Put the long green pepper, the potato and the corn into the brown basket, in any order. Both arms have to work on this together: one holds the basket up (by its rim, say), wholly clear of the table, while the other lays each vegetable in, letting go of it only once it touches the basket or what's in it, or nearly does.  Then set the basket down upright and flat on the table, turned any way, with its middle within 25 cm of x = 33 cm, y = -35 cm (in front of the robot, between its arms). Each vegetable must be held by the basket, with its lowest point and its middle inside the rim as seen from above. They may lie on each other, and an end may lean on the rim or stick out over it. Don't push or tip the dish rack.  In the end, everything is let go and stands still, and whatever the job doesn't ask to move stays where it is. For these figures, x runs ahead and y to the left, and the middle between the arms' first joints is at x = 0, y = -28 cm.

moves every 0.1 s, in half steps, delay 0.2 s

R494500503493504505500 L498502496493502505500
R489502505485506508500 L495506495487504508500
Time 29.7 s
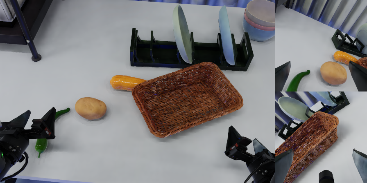C554 R563653330490526596580560492088 L436648347533518593587455478088

R476498515470514518487 L492510487470510520490
R466494522459522525487 L492514481457514527490
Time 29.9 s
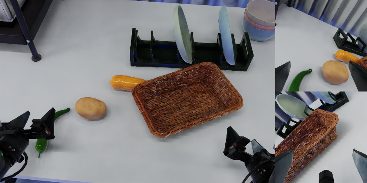C554 R562655330490530595579560489088 L436649346532522592587455480088

R461494527451530530482 L489520475448516535486
R461498525446534535488 L487528473444518537491
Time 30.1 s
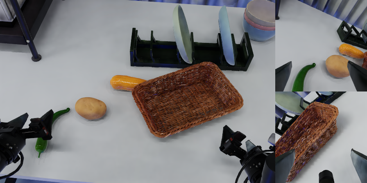C554 R559655331491541591575563480079 L434650345532534588590459483082

R458506521442534535483 L485532474442518537486
R456508519440534536488 L483532476442518537490
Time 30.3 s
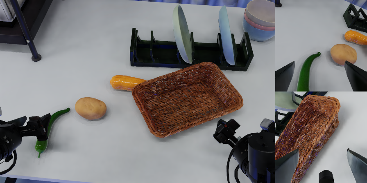C554 R555654334493551586570564468071 L433652344532547582592464486076

R458510515440530534484 L483530478444518537487
R455510511442528533489 L483528480446516535492
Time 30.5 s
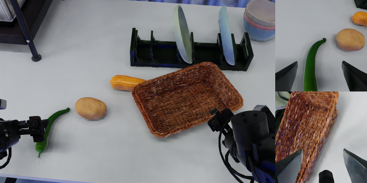C554 R551654336494565576559563450060 L432655342529566569595471487067

R466510504455520524491 L486520486461512527493
R478510499468516516500 L491512491474508519500
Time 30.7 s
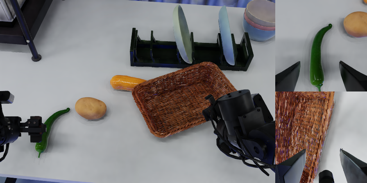C554 R547654339493578563547558433050 L431658340524581554597480487059

R492506497483508508500 L496502497489506509500
R500504496490504503500 L500498500497504504500
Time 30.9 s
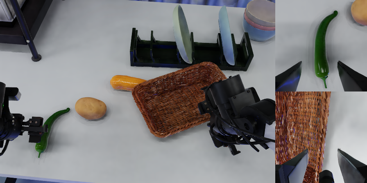C554 R543655340489587549536549421042 L429661338517591539598488485053

R502502498 L500494502
L500494504
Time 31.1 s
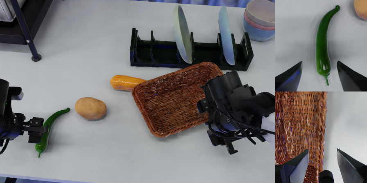C554 R542656340488588545533547418041 L429661337515592535598490484052

L500494504
L500496504
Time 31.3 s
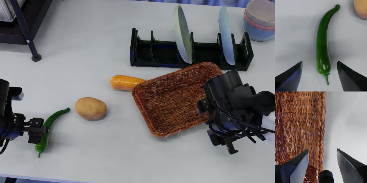C554 R542656340488589545533546418041 L429661337515592535598490484052

L500496504
hold
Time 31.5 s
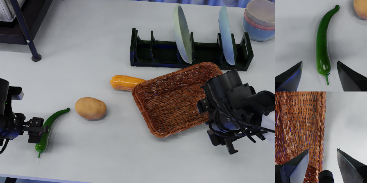C554 R542656340488589544533546417041 L429661337515592535598490483052

hold
hold
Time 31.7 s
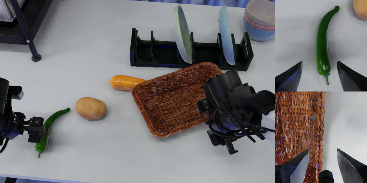C554 R542656340488589544533545417041 L429661337515592535598490483052

hold
R507504505500498502500 L503510506
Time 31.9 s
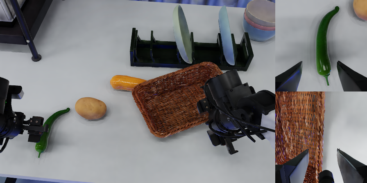C554 R542656340488589544533545417041 L429661338515592535598490483052

R514506512499498506500 L505522511500498500500
R501538526494490519500 L511544521
R488568536489482529500 L514560529502496498500
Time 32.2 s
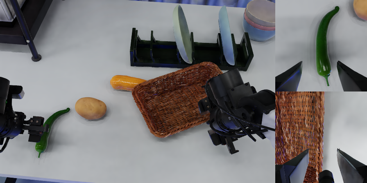C554 R543656340488589544532545416041 L429661338515592535598490483052

R478572535493484523500 L512556531
R474558531501490510500 L510546529
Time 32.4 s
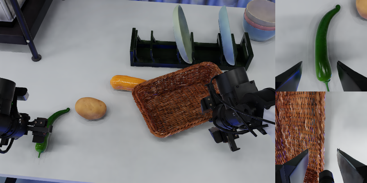C554 R544660343481590540530544415041 L430666340515593534598491483052

R481536523504496503500 L507528521
R488524516 L503518512
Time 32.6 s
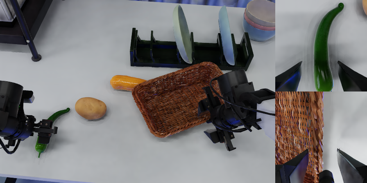C554 R542668346474589537530543415041 L431672342515593534598490484052

R493510507502498502460 L503508506502498500460
R494506503502498500460 L502506502500498500460
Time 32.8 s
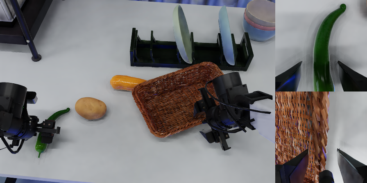C554 R541671348473589537531544416041 L431674343515593535598490484052

R496502498500498500474 L500504500500498500461
R498504498500498500493 L500502500500498500475
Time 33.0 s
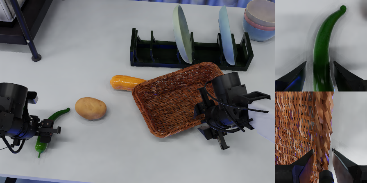C554 R540671349473589538531545416017 L432675344515592535598490484032

R498504498500498500492 L500502500500498500476
R498504496500498500492 L500502500500498500477
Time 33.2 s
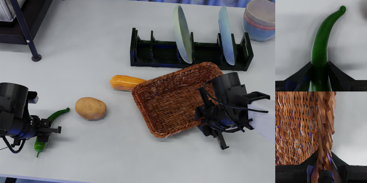C554 R540671349473589538531545416009 L432675344515592535598490484024

hold
R497496494 L500484500
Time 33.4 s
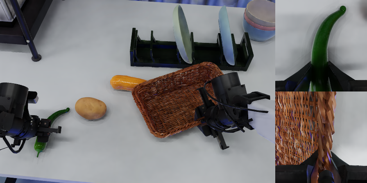C554 R540671349473588538531545416009 L432675344515592536598490484024

R499490488 L500466498
R497474476 L500422498497504494490
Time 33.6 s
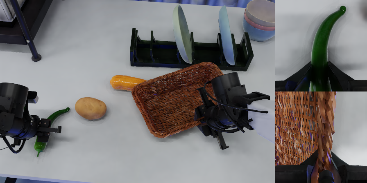C554 R540671349473588538531546417009 L432675344515592536598490485024

R498456470 L502390498497508490490
R496446468 L503376496495512489490
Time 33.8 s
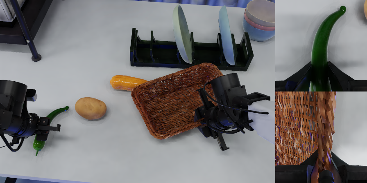C554 R540671347473589537532544416009 L431670344515592536598490485024

R496444470 L505378487493514489490
R496458482 L504410485493512491490
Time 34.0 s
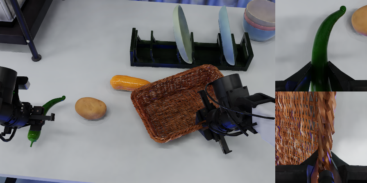C554 R540668343473589536532543416009 L431659346518591536598487483024

R497474494 L504440485493508493490
R500484504 L505474489495506495490
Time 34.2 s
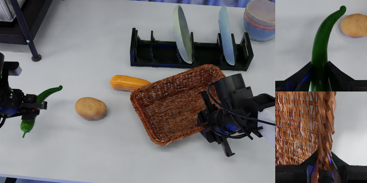C554 R539664340473589536533543416009 L431650346521591535597485481024

R499486508 L503490494
R499486510506502501492 L503496496
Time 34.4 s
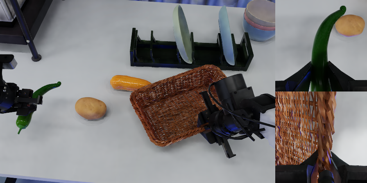C554 R539663339473590535532543416009 L431643344524591533596482479024

R499486510506502501492 L504496498
R497486510506502501492 L504496500
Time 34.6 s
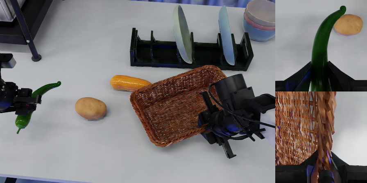C554 R539663338473590535532543416009 L432642344525591532596482478024

R497488508 L504496500
R499492506
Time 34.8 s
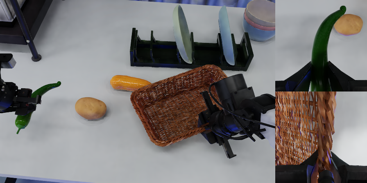C554 R539662339474590536532543416009 L432642344525591532596481478024

R500494504
R500498504
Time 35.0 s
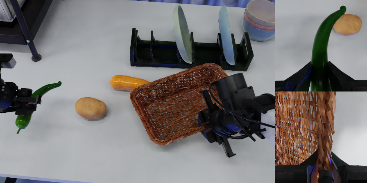C554 R539662339473589537532544416009 L432642344526591532596481478024

hold
hold
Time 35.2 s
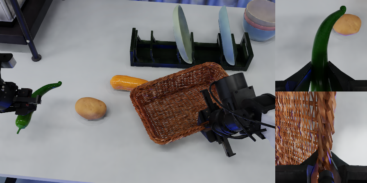C554 R539661339473589537532545416009 L432642344526591532595481477024

hold
hold
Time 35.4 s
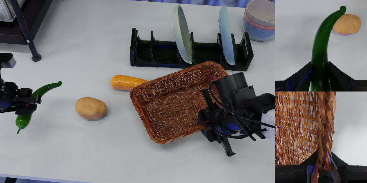C554 R539661340473589538531545416009 L432642344526591532595481477024

R500500498500494500492 L518500496
R499500494500490500492 L535500494
R498500486500478502492 L577502489498500498490
R498500480498466502492 L609504485498498496490
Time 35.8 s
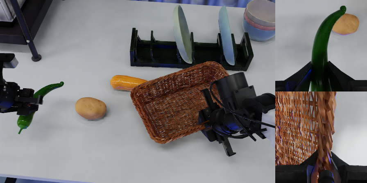C554 R540661340473589538532545417009 L434642343527591532595480476024

R497500474498458502492 L629504480497496494490
R496502470498456502492 L633502482499494494490
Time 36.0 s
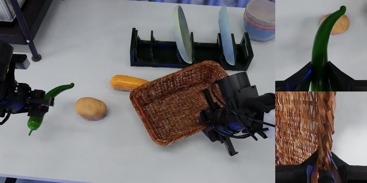C554 R540661339471588537537546419009 L443642342528591530594480473024

R494500470500454502492 L635500486499492494490
R494498470500454502492 L637498487501492492490
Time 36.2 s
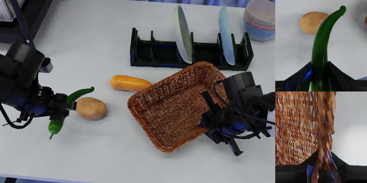C554 R540661337467588533546545424009 L456642339531591528593478471024

R497498472498454504492 L635498488501492492490
R501498474498452504492 L637498487501494492490
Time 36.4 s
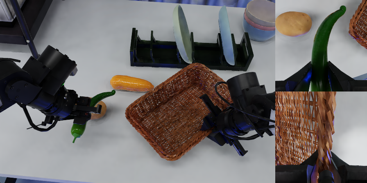C554 R540661335463588528555546430009 L470642336533591526592476470024

R502498484498454504492 L639498487503496494490
R501498494499456506492 L639498485503496494490
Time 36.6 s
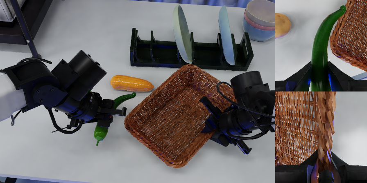C554 R541661334459588523564546438009 L483642334535590526592473470024

R498498498499466506492 L639508487501496494490
R493498495497474506492 L638518489501496494490
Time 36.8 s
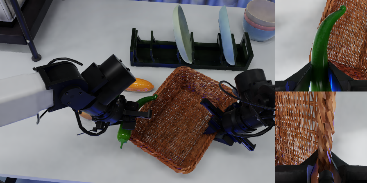C554 R542660333457589518572545447009 L497642332537590525591472469024

R489496491497486506492 L618548496501498494490
R489498489497492506492 L601572502501498494490
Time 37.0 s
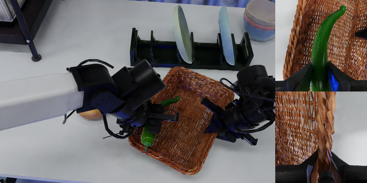C554 R543661334456589515575546453009 L507643331538589525590470469024

R489498489497496506492 L564576510
R489498489495496507492 L540562513504496498490
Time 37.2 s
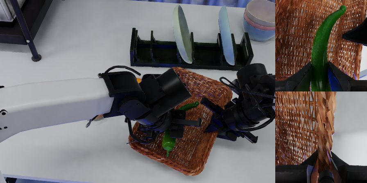C554 R543661334456589513578545456009 L521648329540589523589468469023

R489498489495496507492 L520540512504496498490
R491498491497498506492 L509530509
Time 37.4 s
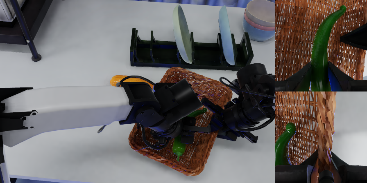C554 R543661334455589513578546457009 L527655330541588523589467469023

R495498495 L503518508
L501512506
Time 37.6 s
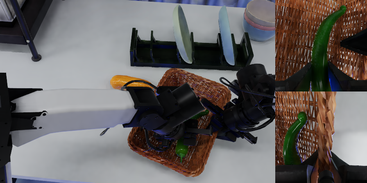C554 R542660334454588511577546457009 L528658330542588523589466469023

L499510506
L497508506
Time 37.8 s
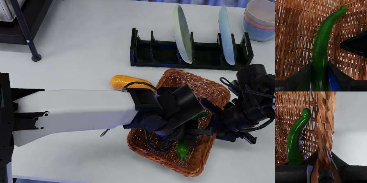C554 R542660333453587511577547457009 L529659330542588523589466469023

L497510506
L497508504
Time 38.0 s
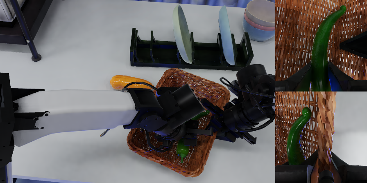C554 R542660333453587511577547457009 L529659331542587524589465469023

L496506502
L496504500
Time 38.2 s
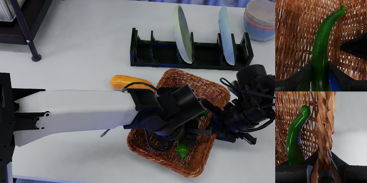C554 R542660333453587511577547457009 L529659331542587524589466469023

L496504500
L496504500
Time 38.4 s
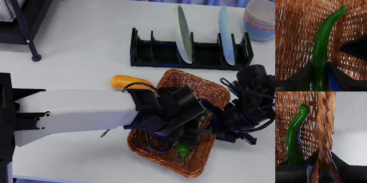C554 R542660333453587511577547456009 L529659331542587525589466470023

L496504500
L496504500
L498504500
L498504498
L498502500
L498502500
hold
L498502500500500502515
L498502500500500502515
L500500500500500500512
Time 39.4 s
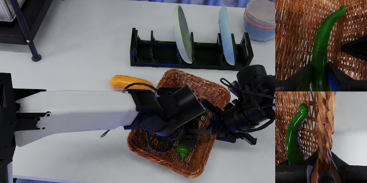C554 R542660333453588511577547456009 L529660331542587525589466470024

hold
hold
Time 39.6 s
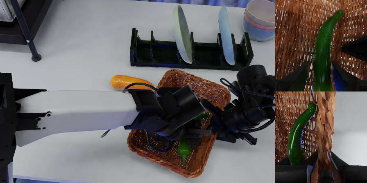C554 R542661333453588511577547456009 L529660331542587526589466470035

hold
hold
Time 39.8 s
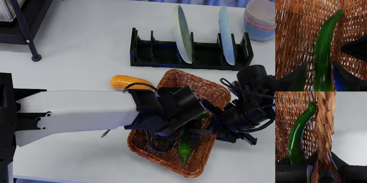C554 R542661333453588511577547456009 L529660331542587526589466470036

L492486503
L485470508
L467438524496482500500
L458410539494466497500
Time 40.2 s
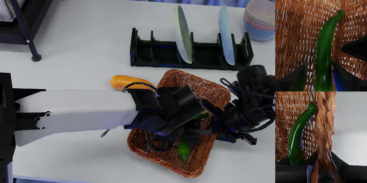C554 R542660333452587511577547457009 L528659332540588525590467470036

R506504501 L451402564489440493507
R506506501 L443416579485422494507
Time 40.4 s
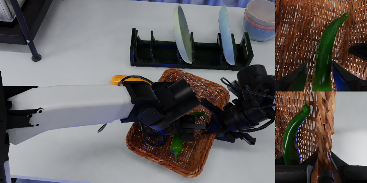C554 R541660333451586511576549457009 L523655334536590526592470477037

R506506501 L437448594481412496512
R504504502 L436470600481412496509
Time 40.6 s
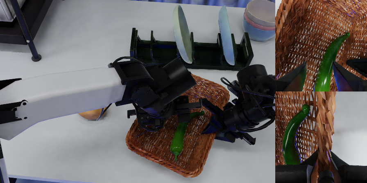C554 R541660333451586511576549457009 L518646341532590530595468497041

R502502502 L438492604481412496513
L442504606481412494509
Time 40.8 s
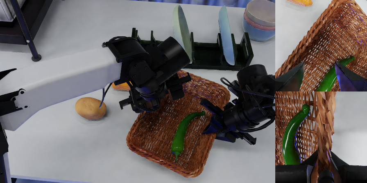C554 R541660333452587511576548457009 L512642350522592532592469525048

L448526601483412494513
L449542597483410496509
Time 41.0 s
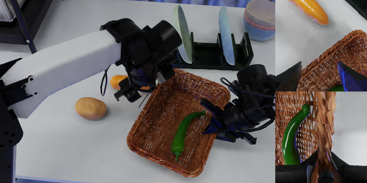C554 R542660333452587511577547457009 L505643360513594531581472551056

L460558581483414496511
L466568571485418496507
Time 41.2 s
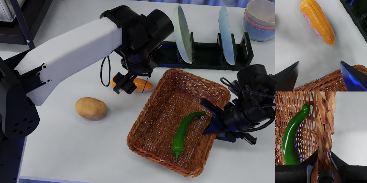C554 R542660333452587511577547457009 L499647370504596528563476574064

L479554547489438495500
L493534529493458495500
